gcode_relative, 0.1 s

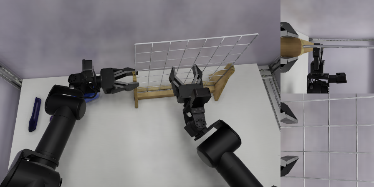R 487 -160 193, 100 -1 0, -1 -100 0, 70. L 481 17 165, -1 -100 1, -100 1 0, 40. Camera 161 35 816, 37 -4 -93, -12 -99 0

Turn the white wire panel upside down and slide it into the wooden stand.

T1 G91 G1 X-1.9 Y0.0 Z-0.4 A0.0 B0.0 C0.0 S70.4
T2 G91 G1 X0.0 Y0.0 Z0.0 A0.0 B0.0 C0.0 S0.0
